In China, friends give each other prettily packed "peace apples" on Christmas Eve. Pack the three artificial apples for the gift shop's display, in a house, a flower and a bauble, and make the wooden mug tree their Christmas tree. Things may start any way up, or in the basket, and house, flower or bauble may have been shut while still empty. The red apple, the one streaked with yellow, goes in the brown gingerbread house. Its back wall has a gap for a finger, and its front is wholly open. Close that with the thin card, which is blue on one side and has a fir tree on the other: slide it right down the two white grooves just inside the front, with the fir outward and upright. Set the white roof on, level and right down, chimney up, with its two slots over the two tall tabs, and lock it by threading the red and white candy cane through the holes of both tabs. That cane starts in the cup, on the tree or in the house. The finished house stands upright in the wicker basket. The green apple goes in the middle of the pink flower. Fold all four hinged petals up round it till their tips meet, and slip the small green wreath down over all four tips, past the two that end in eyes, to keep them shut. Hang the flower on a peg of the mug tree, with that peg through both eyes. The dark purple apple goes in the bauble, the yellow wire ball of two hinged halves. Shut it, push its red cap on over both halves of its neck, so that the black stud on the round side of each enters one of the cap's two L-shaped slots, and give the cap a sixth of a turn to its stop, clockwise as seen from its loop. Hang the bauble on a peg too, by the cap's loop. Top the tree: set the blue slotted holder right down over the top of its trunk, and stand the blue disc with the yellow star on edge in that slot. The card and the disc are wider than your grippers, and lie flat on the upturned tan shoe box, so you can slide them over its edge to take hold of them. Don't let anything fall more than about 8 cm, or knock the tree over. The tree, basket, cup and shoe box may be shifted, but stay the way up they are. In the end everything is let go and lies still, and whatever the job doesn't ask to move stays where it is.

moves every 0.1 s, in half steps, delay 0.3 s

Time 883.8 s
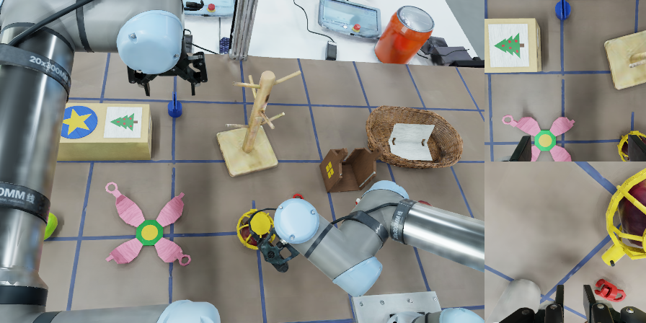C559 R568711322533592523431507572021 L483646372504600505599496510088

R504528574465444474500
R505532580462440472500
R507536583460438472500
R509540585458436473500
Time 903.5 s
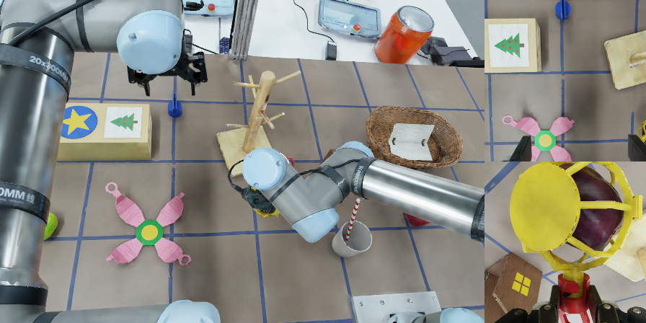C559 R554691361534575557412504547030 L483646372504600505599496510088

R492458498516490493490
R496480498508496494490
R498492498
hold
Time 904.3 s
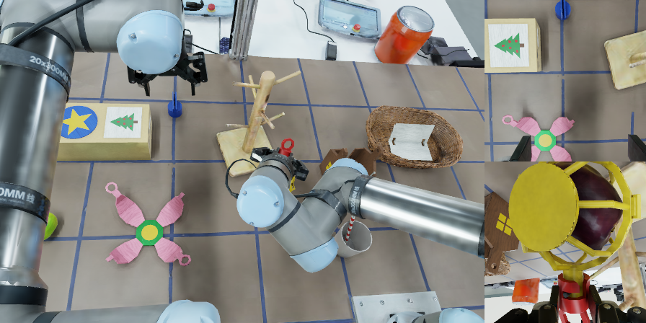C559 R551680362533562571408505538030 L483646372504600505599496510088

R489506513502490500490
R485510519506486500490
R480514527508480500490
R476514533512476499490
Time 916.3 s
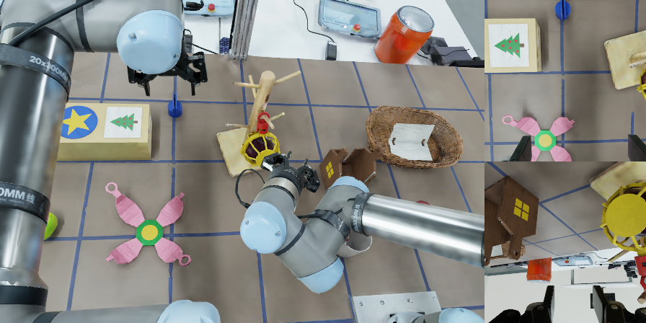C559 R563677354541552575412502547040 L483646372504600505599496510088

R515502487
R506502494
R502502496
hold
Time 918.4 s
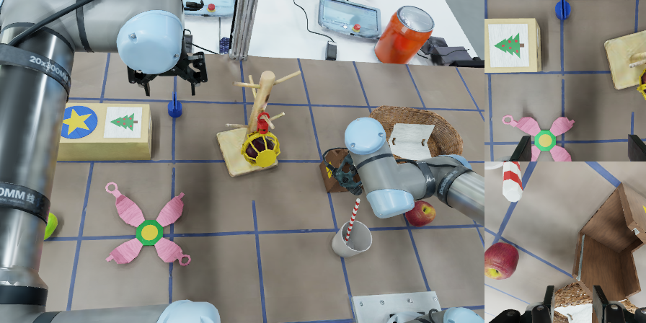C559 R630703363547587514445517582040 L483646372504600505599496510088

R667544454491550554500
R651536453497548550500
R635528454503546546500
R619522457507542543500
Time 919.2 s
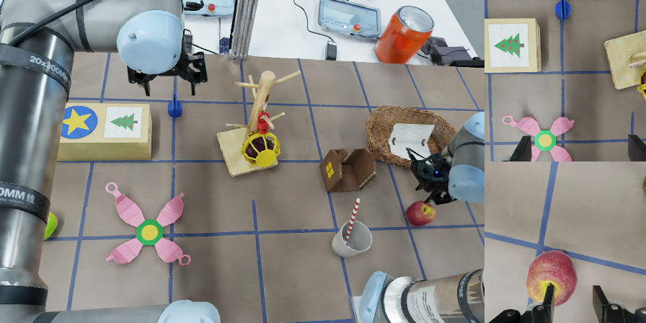C559 R668713353509600497476505597040 L483646372504600505599496510088

R533502488505510510500
R518502493504506506500
R510502497
R504500498
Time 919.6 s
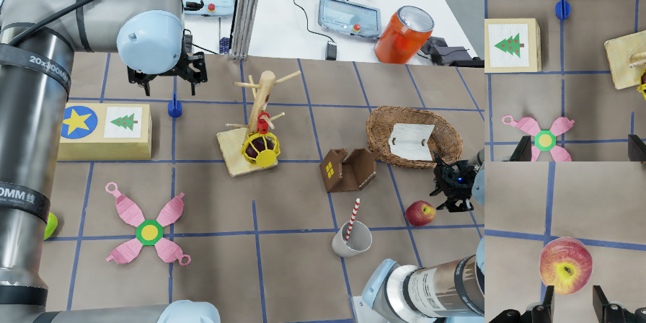C559 R675713351501600500484500599040 L483646372504600505599496510088

hold
hold
hold
hold
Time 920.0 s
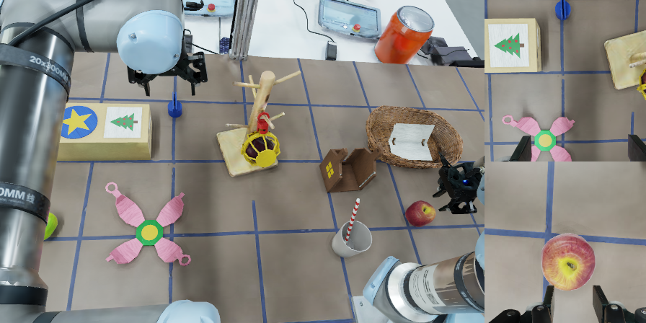C559 R675713350500600501485499599040 L483646372504600505599496510088

hold
R496512498498500500536
R490522497498500500536
R486532495498500500536
R482540493500500500536
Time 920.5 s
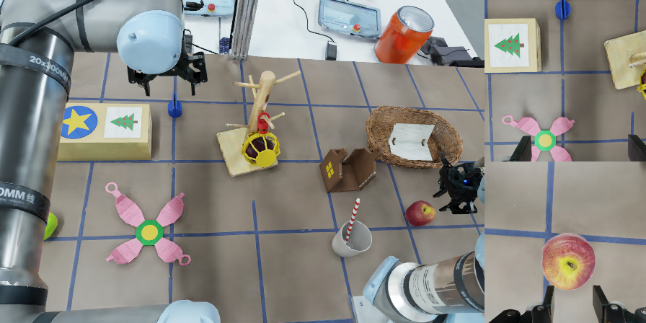C559 R675713350500600500485500599040 L483646372504600505599496510088

R482540493500500500528
R484544495500500500523
R486546495500500500510
R488548497500500500511
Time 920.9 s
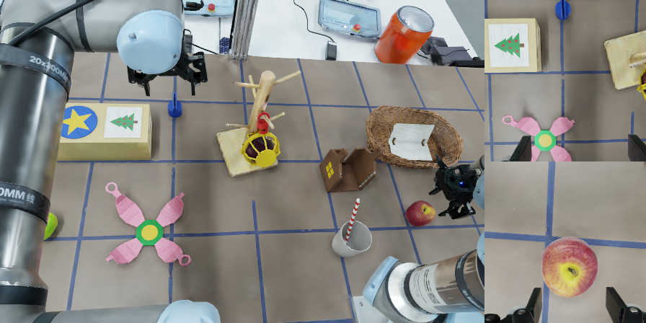C559 R674718350500600500485500599077 L483646372504600505599496510088

R490550497500500500511
R492540498500500500507
R494540498
R496540500
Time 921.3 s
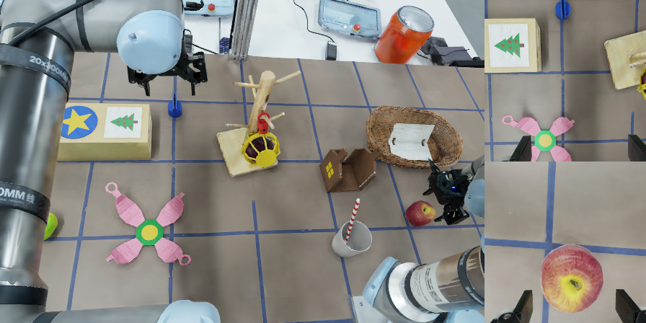C559 R672723349500600500485500599087 L483646372504600505599496510088

R498544500
R500548500
R500538500
R500528500500500500460
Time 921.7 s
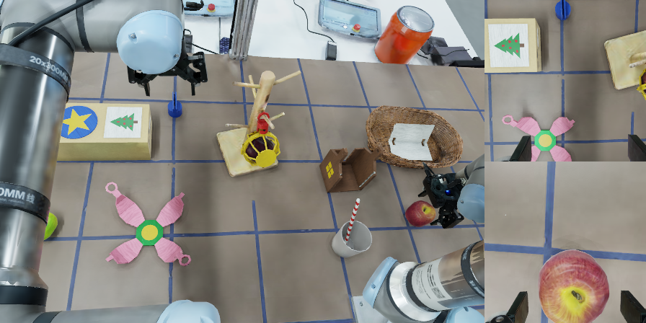C559 R672728349500600500485500599087 L483646372504600505599496510088

R500516500500500500460
R500510500500500500460
R500504500
R498504500500500500460
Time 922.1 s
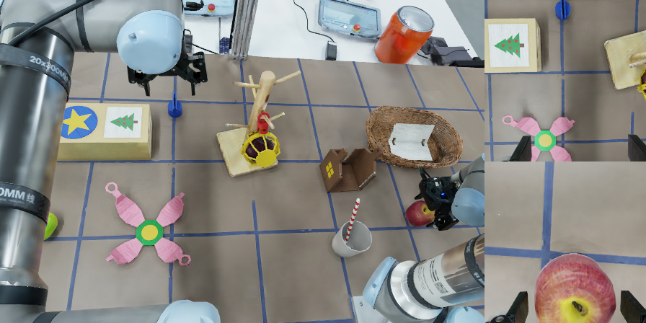C559 R672731349500600500485500599087 L483646372504600505599496510088

R498498498500500500460
R496494496500500500460
R498494498500500500460
R498496498
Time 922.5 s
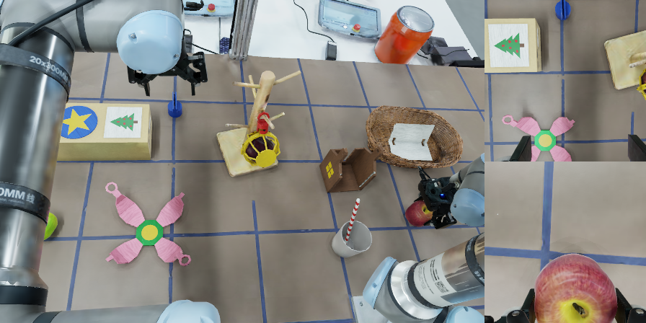C559 R672731349500600500485500599070 L483646372504600505599496510088

R498496498
hold
hold
R500486500
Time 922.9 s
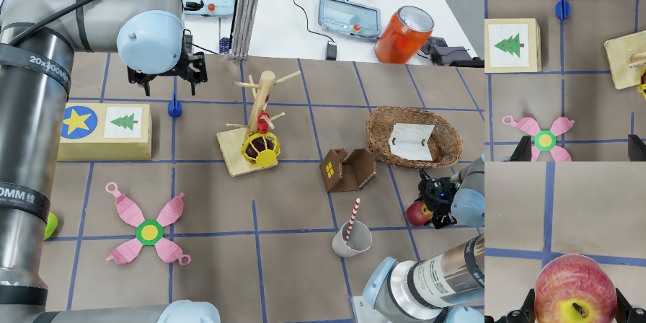C559 R671731349500600500485500599070 L483646372504600505599496510088

R500476500
R500464500
R502456502
R502452502
R502450502
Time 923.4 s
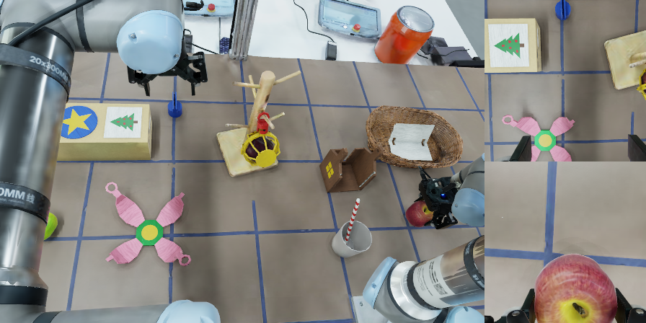C559 R671729348500600500485500599070 L483646372504600505599496510088

R502450502
R502448502
R502448502
R500448502
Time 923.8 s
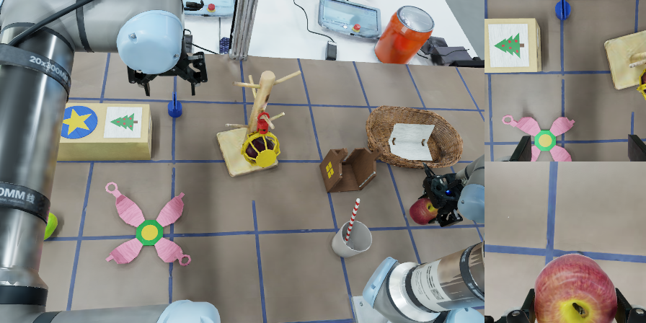C559 R671723348500600500485500599070 L483646372504600505599496510088

R500460502
R500472502
R502484502
R502492502
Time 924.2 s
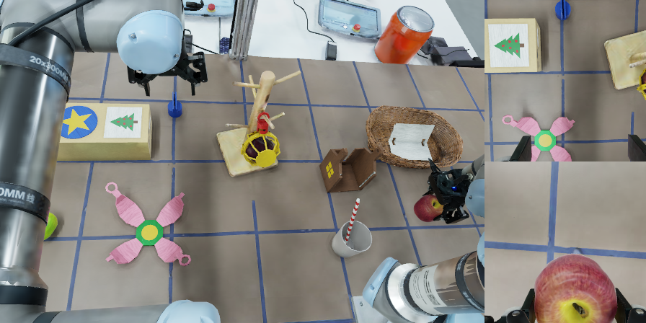C559 R671718348500600500485500599070 L483646372504600505599496510088

R502496500
hold
hold
hold
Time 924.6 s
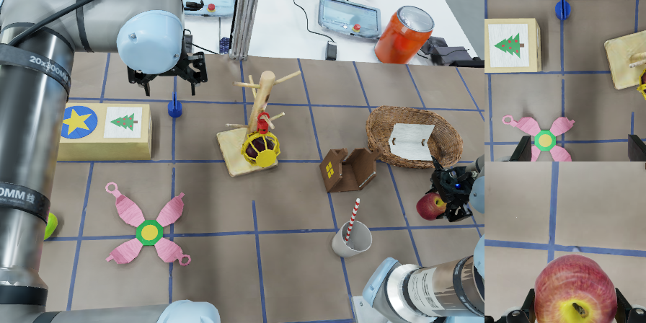C559 R671716349500600500485500599070 L483646372504600505599496510088

hold
R488500505
R455492515
R408478529
R355462539
R305446541
R270436532
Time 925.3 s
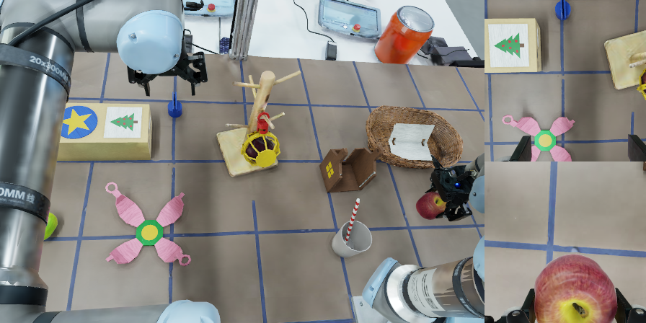C559 R667715350500600500485500599070 L483646372504600505599496510088

R251430515
R305444504
R314446489
R339452480
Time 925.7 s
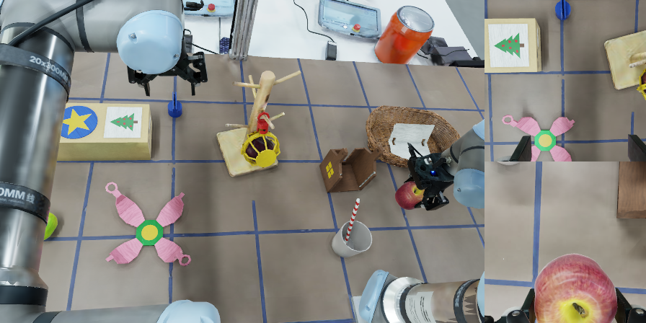C559 R645709355500600500485500599070 L483646372504600505599496510088

R369460478
R407472482
R443482487
R470490492
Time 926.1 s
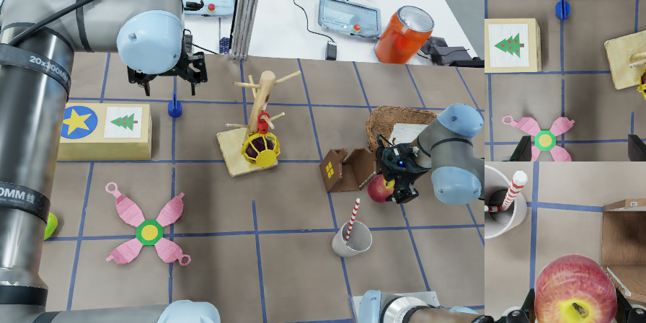C559 R622702353500600500485500599070 L483646372504600505599496510088

R486494495
R494498498
hold
hold
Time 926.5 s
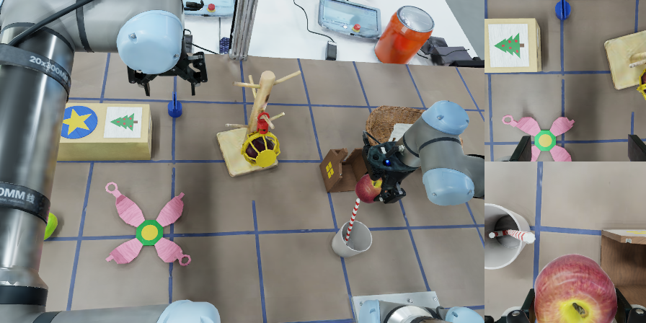C559 R617701352500600500485500599070 L483646372504600505599496510088

hold
R499496518
R498492562
R497490618
R494496668
R491504690
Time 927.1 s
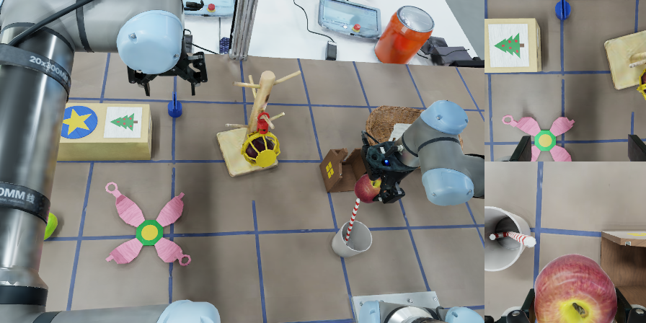C559 R616700353500600500485500599070 L483646372504600505599496510088

R490510670
R493512622
R495510576
R498508540
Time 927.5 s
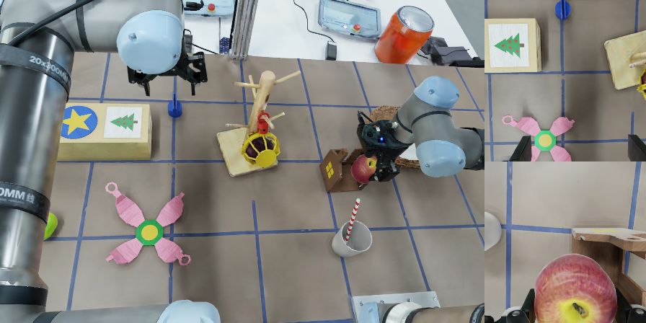C559 R615699375500600500485500599070 L483646372504600505599496510088

R499504520
R501504510
R502502504
hold
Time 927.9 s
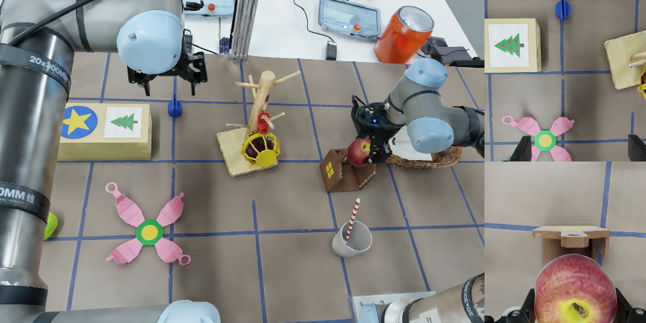C559 R615700382500600500485500599070 L483646372504600505599496510088

hold
hold
hold
hold
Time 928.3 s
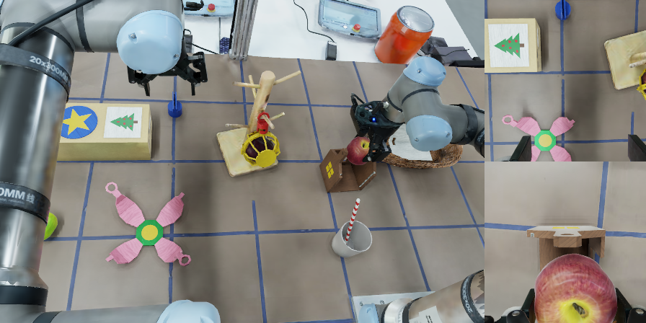C559 R615701382500600500485500599070 L483646372504600505599496510088

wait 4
R498512500
R498524500
R498536500
R498544498
R496548498
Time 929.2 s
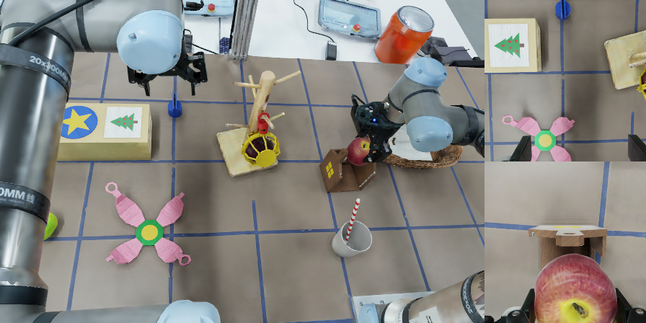C559 R615701382500600500485500599070 L483646372504600505599496510088

R496550498
R496546498
R498548498
R498548500
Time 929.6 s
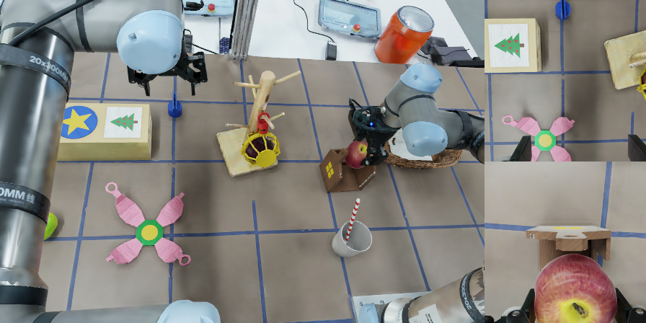C559 R615707381500600500485500599070 L483646372504600505599496510088

R498550500
R498550500
R500552500
R500552500
